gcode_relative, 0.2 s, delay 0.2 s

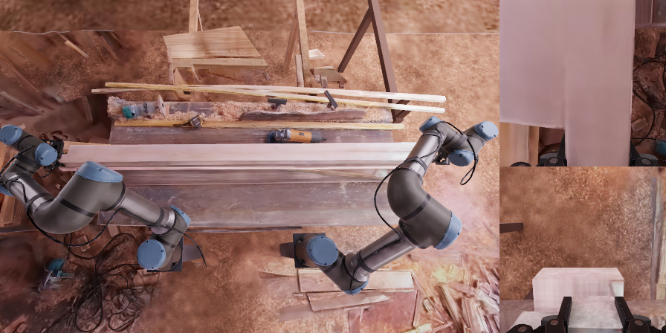R 424 -954 138, -1 1 -100, -100 1 1, 41. L 439 832 133, -1 -1 -100, -100 1 1, 45. Camera 9 -29 1357, 30 -3 -95, -2 -100 2

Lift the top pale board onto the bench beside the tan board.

T1 G91 G1 X-5.2 Y1.6 Z0.2 A0.0 B0.0 C0.0 S1.7
T2 G91 G1 X-5.6 Y1.6 Z0.5 A0.0 B0.0 C0.0 S4.4
